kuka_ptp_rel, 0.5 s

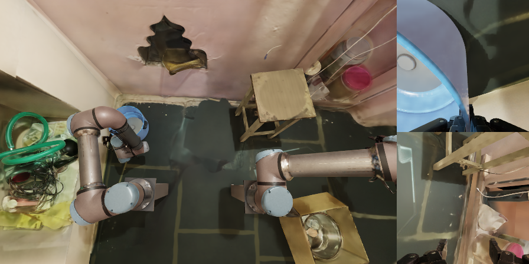R joints 0 -46 92 -128 -53 -10, 301 -951 620, 61 9 -79, 78 11 61, 61. L joints 110 9 99 -224 -72 -38, 399 686 192, 29 44 -85, -88 47 -6, 5. Camera 72 -2 1626, 26 1 -97, 2 -100 -1

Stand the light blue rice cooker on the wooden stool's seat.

R: GRIP(60.3)
L: PTP_REL {A1 -3.28, A2 -3.67, A3 2.48, A4 4.71, A5 4.16, A6 -1.76}
L: GRIP(0.0)
